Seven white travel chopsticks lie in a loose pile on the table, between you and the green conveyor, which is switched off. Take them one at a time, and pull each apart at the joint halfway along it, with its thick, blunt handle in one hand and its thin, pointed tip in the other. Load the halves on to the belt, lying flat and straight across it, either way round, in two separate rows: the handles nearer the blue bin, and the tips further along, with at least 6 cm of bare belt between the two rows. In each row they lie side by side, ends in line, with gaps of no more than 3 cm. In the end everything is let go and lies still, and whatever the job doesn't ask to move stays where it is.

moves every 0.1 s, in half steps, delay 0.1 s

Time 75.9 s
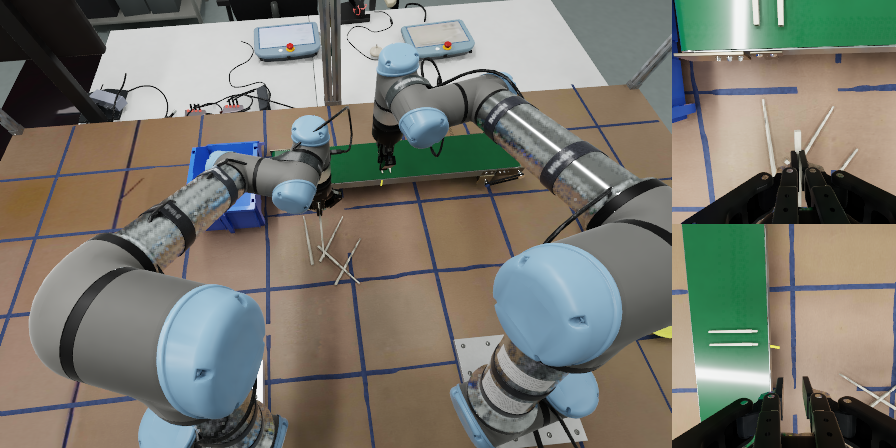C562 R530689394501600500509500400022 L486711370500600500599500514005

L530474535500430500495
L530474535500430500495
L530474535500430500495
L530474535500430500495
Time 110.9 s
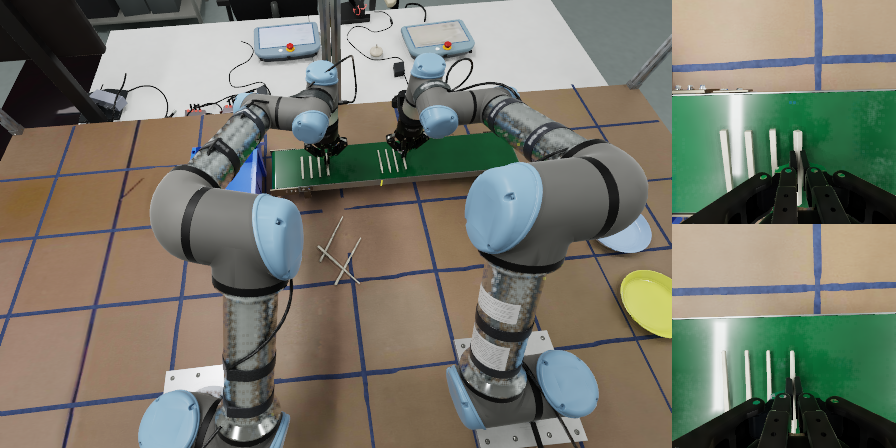C562 R551719426500600501600500509005 L490718420500600500600500509007

L500504500
hold
hold
hold
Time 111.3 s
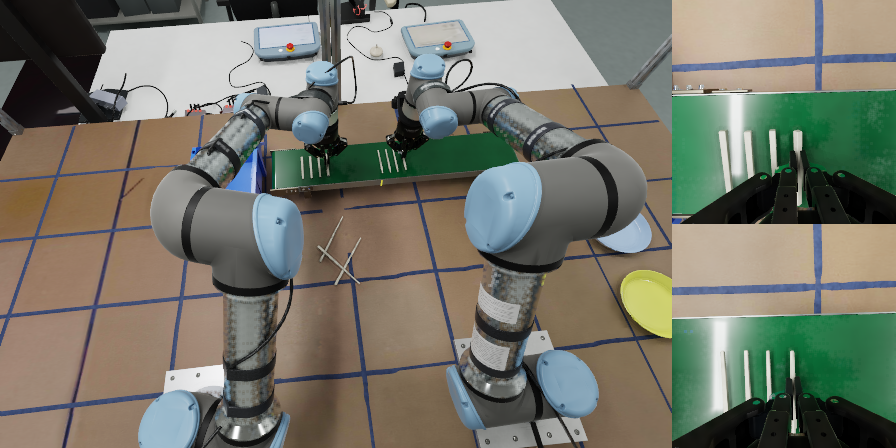C562 R551719425500600500600500509005 L490719420500600500600500509007

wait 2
R501498501500500500514 L500500500500500500514
R501498501500500500509 L500500500500500500509
R501498501500500500509 L500500500500500500509
R501498501500500500509 L500500500500500500509
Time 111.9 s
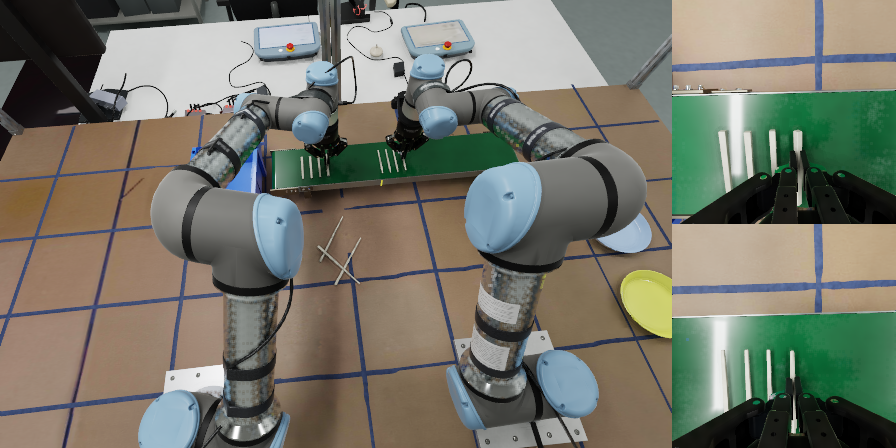C562 R551719425500600500600500509011 L490719420500600499600500509010

R500484500 L501484499500500500505
R500468497500504500500 L501468496500498500500
R497460486500522500500 L501460484500490500500
R494452475500538500500 L502452474503482500500
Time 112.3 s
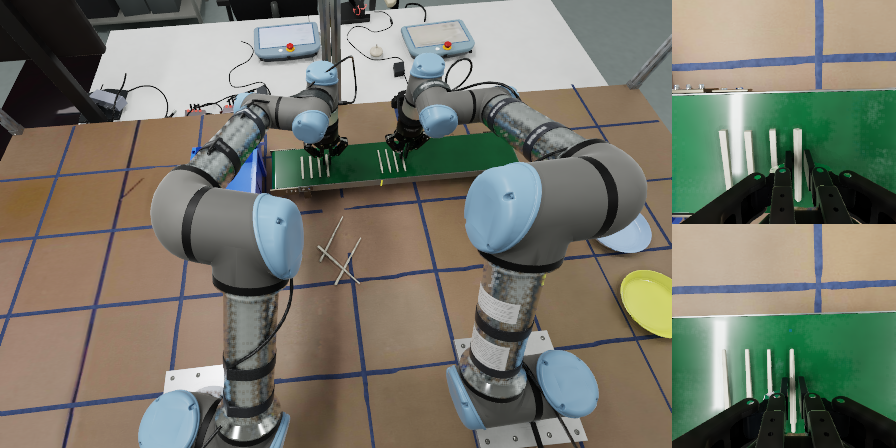C562 R551718425500600500600500508013 L490718420500600499600500509016

R489454465500552500500 L504454465503476500500
R488458458500562500500 L505460455501472501500
R488462452500566500500 L505462452500470500500
R486464451500568500500 L505464449500470500500
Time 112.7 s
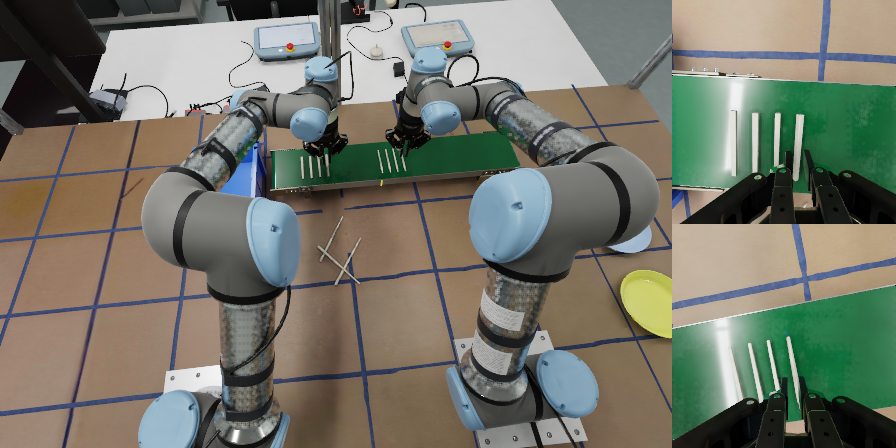C562 R550713422500600500599500489013 L490713416500600500598500518016

R488466449500570500500 L505464449500468500500
R488466449500570500500 L503464448500468500500
R488466449500570500500 L503466448500468500500
R486466451500570500500 L503466448501468499500
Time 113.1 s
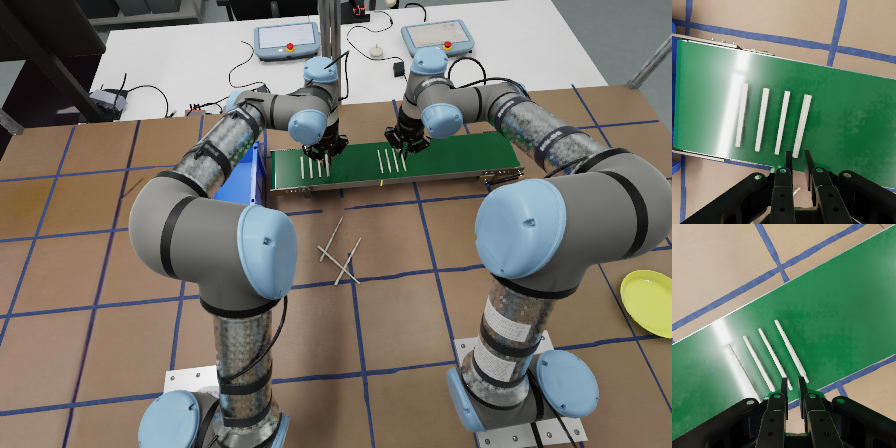C562 R548708416500600500592500461013 L491709410500600499595500531016

R486466451501570499500 L506466448501468499500
R485466449501570499500 L506466448503468500500
R485466449500570500500 L506466448501468501500
R486466448500570500500 L505466449500468500500
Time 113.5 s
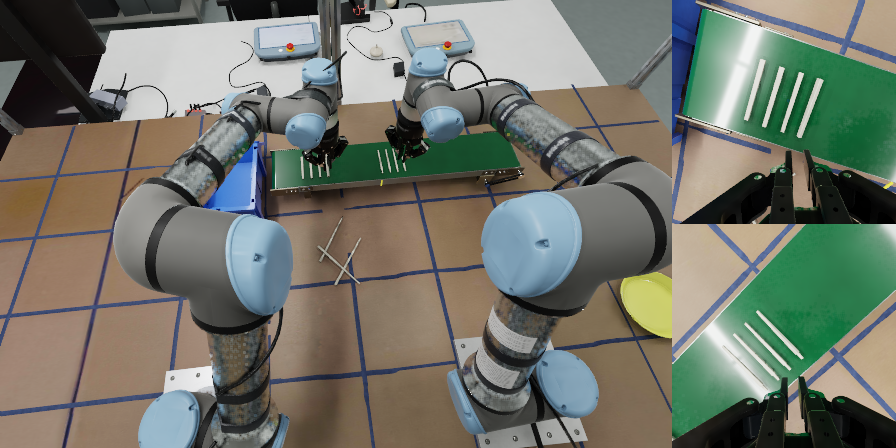C562 R547704411500600500577500436013 L491705404500600500590500544016

R488466449500570500500 L505466449500468500500
R488466449500570500500 L503466448500468500500
R488466449500570500500 L503466448500470500500
R488466449500570500500 L505466446500470500500
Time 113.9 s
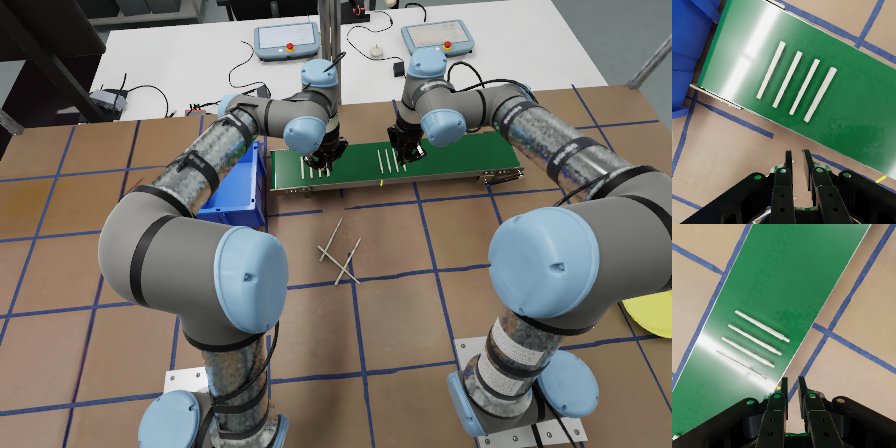C562 R545700405500600500556500417013 L491701398500600500583500555016

R488466449500570500500 L505466446500470500500
R486466451500570500500 L505466446500468500500
R488470455500562500500 L503470453500472500500
R489474462500554500500 L503474459500476500500
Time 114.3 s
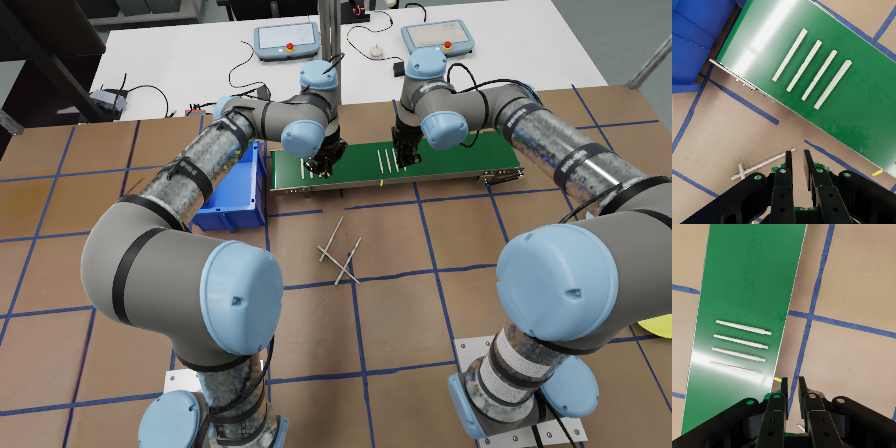C562 R544696398500600500526500403013 L491697392500600500574500567016

R492482470500538500500 L504480470500482500500
R495488482500524500500 L502488480500490500500
R497494489500514500500 L503492489
R498496493500506500500 L501496493
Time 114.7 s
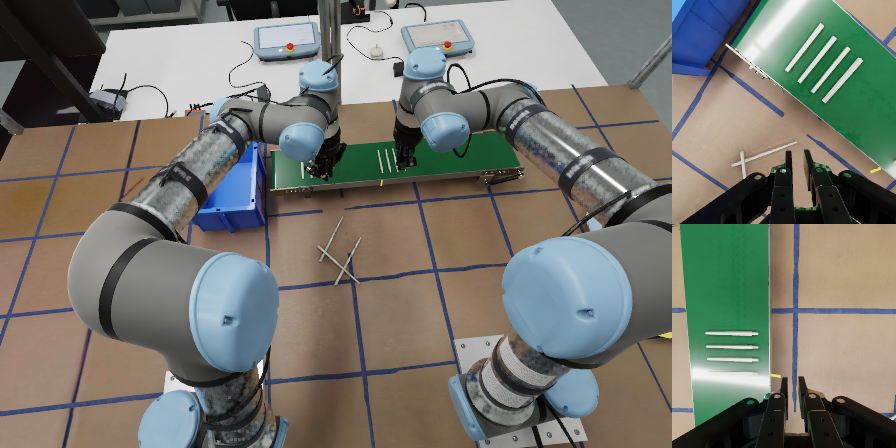C562 R543693396500600500512500401013 L491695389500600500570500571016

R500498494 L501496496
R500500497 L501498496
L503498497
hold
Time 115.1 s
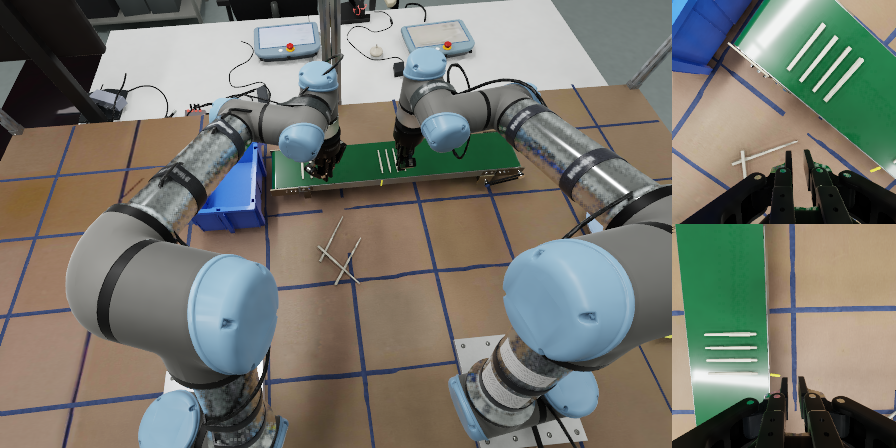C562 R543693395500600500510500400013 L492695388500600500569500572016

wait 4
L501510493
L507534473
L512570442501500501500
L516608402
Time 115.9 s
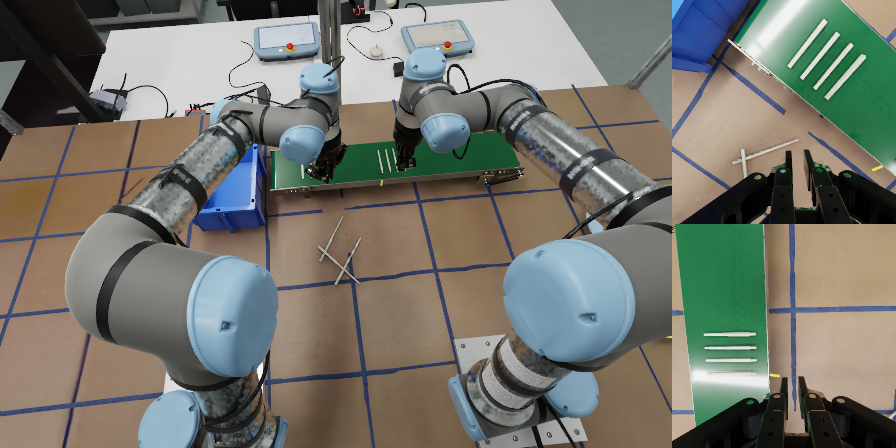C562 R543693395500600500510500400013 L492696387500600499570501572016

L517642364503500503500
L514662330
L507666307504500504500
L499656302
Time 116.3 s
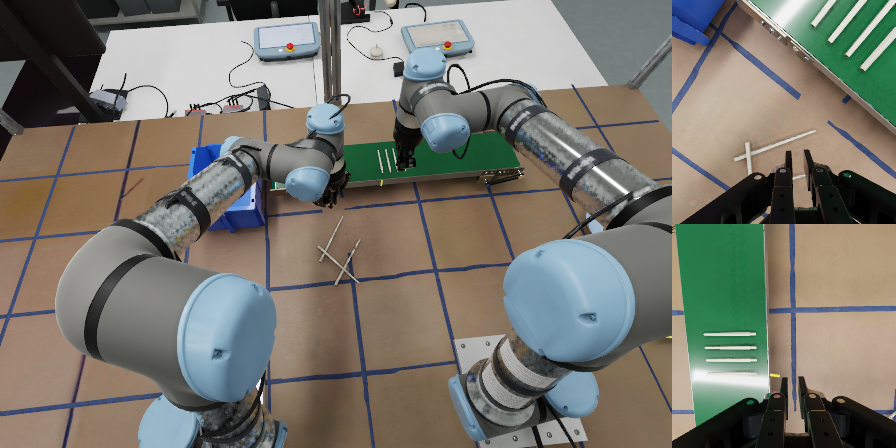C562 R543693395500600500510500400013 L494714370499600500570501572016

L493634316
L490600355
L491564400
L493536441
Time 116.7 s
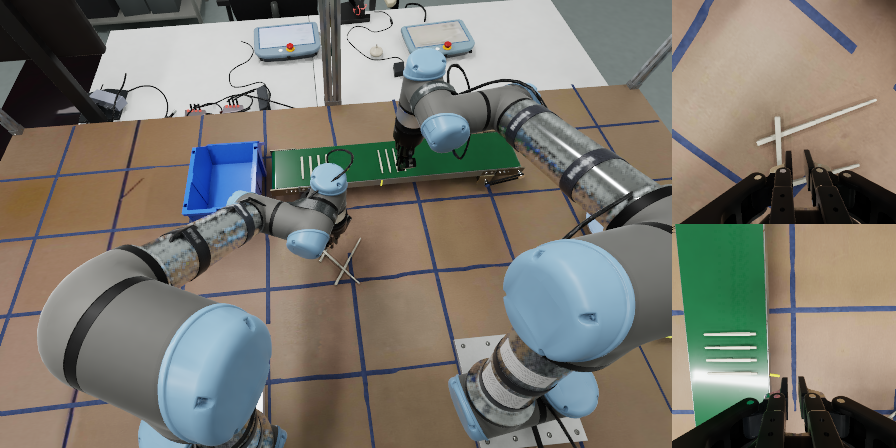C562 R543693395500600500510500400014 L494729349498600501570500572016

L495518470
L498508487
L499504496
hold
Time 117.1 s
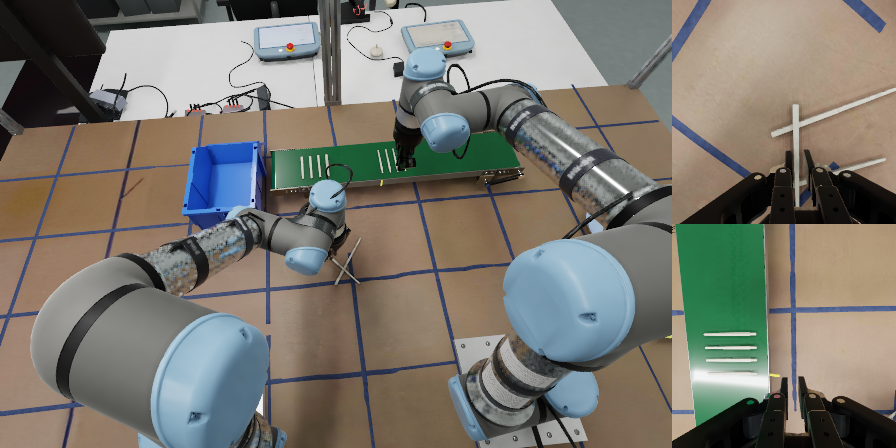C562 R543693395500600500510500400014 L493731345498600502570500572016

hold
hold
hold
R501500499500500500508 L500504503
R501500499500500500508 L500508503
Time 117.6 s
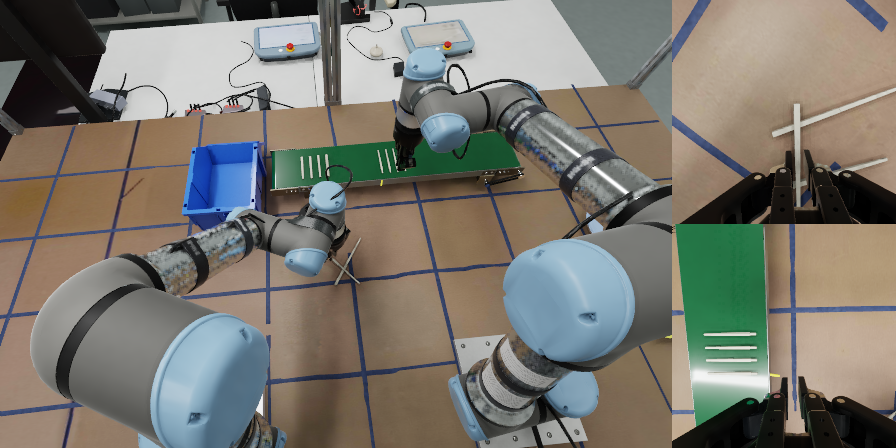C562 R543693395500600500510500400014 L493732345498600502570500572016

R501500499500500500508 L500512503
R501500499500500500508 L500516503
L500516500
L500518500
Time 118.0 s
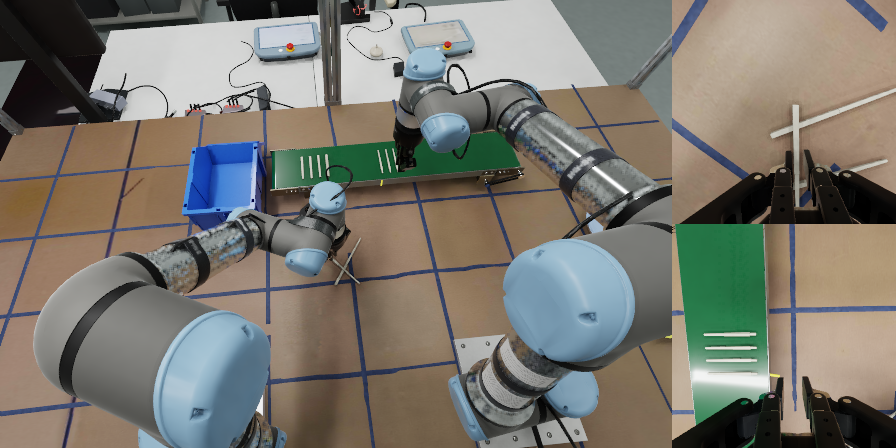C562 R543693395500600500510500400022 L494733345498600502570500572016

L499516499
L499516499
L499514499
L499514499
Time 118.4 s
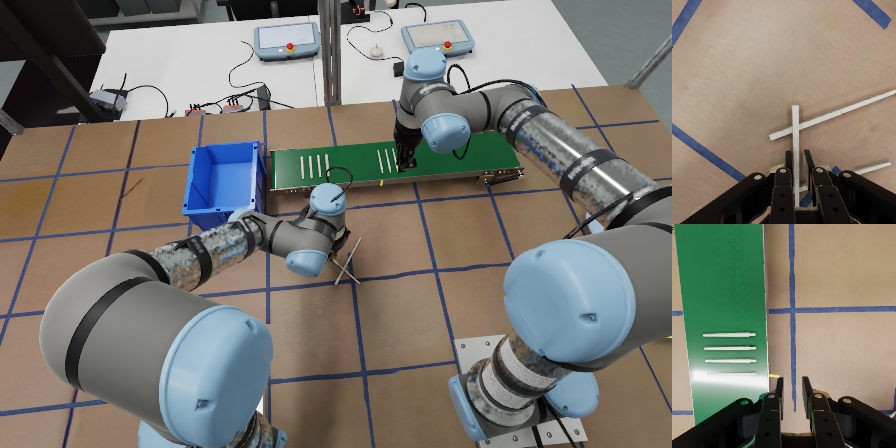C562 R543693395500600500510500400022 L494734345498600502570500572016

L499512499
L499512499
L499512499
L499512499
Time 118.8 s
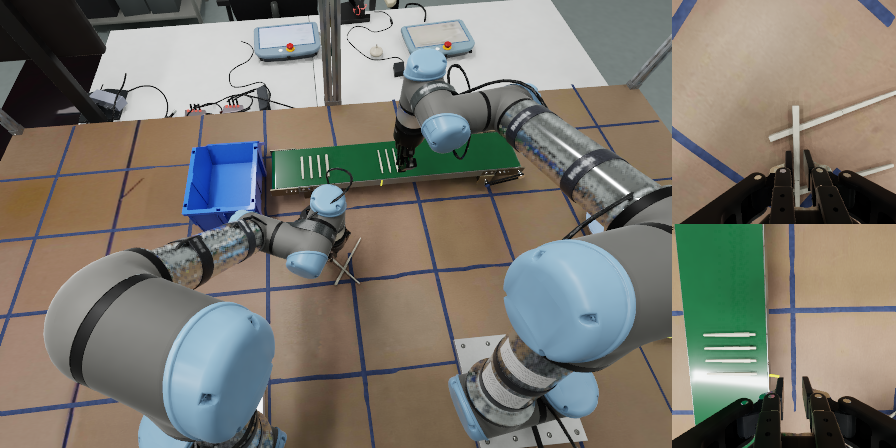C562 R543693395500600500510500400022 L494735345498600502570500572016

L499512499
L499512499
L499510499
L497510500
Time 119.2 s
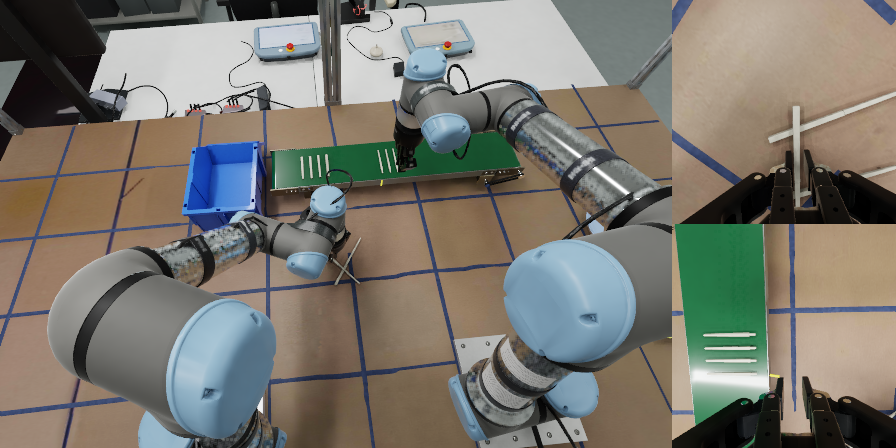C562 R543693395500600500510500400022 L494736345498600502570500572016

L497510500
L497508500
L499508499
L499506499
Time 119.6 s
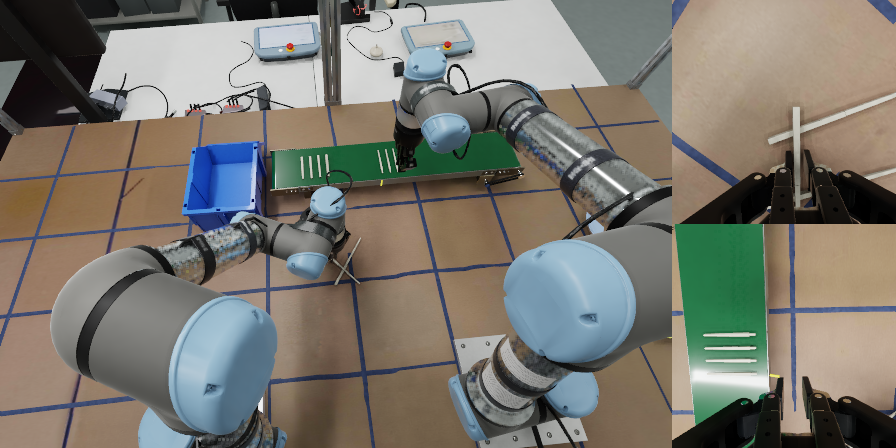C562 R543693395500600500510500400022 L494737345498600502570500572016

L499504499
hold
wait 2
L500502500501500501484
L500502500501500501484
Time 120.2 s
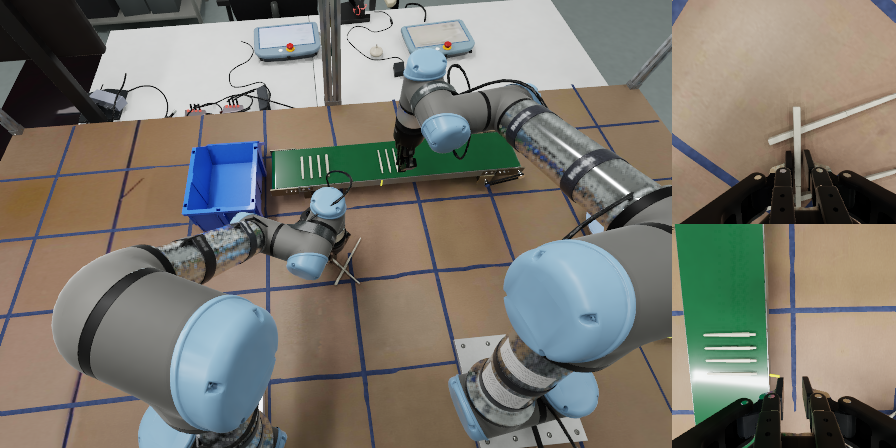C562 R543693395500600500510500400022 L493738345498600502570500572016

L500500500501500501484
hold
L501500499500500500493
L500500500500500500494
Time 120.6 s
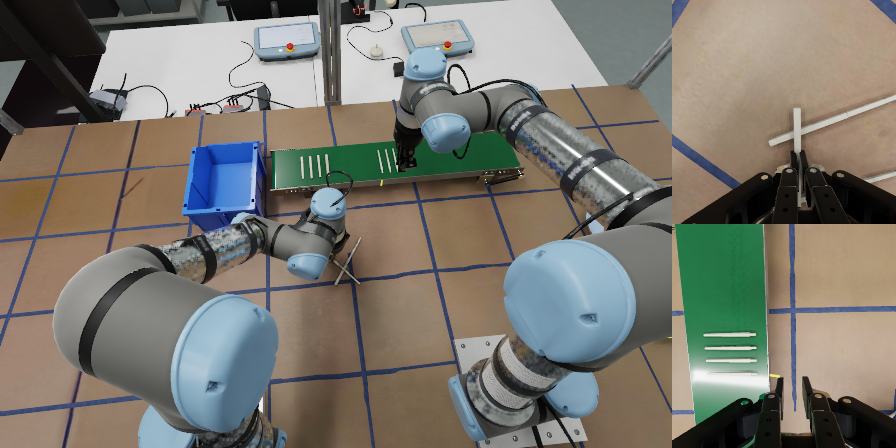C562 R543693395500600500510500400022 L493738345497600502570500572006

L501478501500498500494
L503456503500498500494
L507446513500494500494
L512440525501488499494
L528432555500472497494
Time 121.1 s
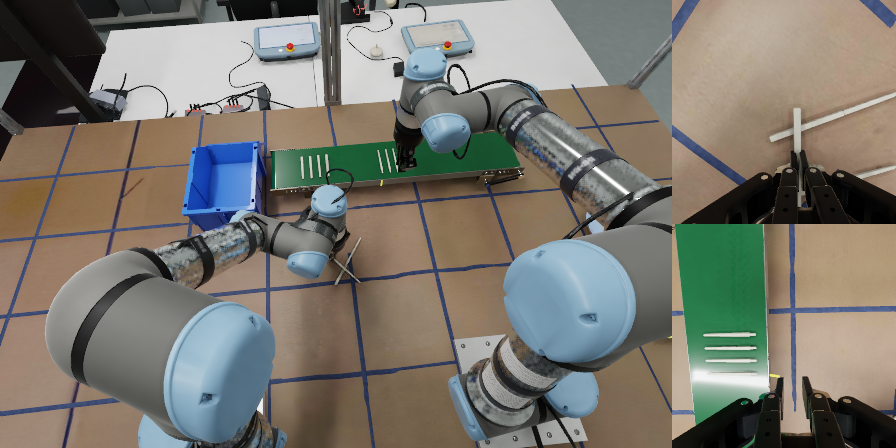C562 R543693395500600500510500400022 L494734346497600502568501573006

L543422583499458496494
L556412606497446494494
L565406620497438494494
L568404626497434494494
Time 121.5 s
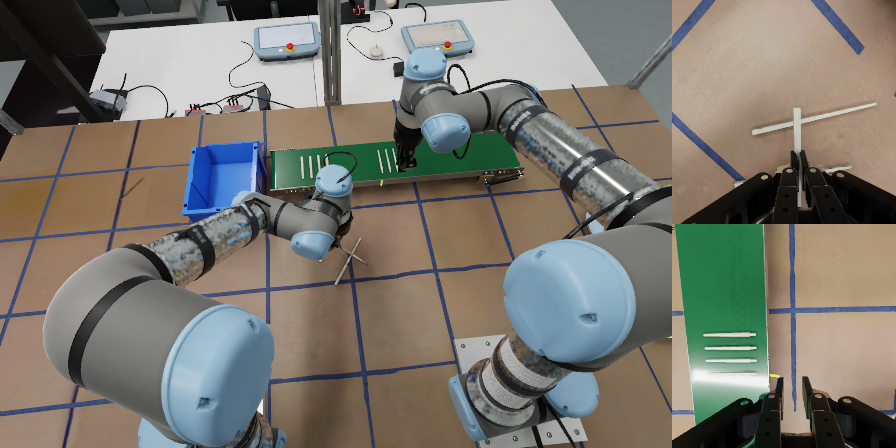C562 R543693395500600500510500400022 L499724356498600501554500584006

L569402630499430496494
L571402632497430497494
L571400634499430499494
L571400634499430499494
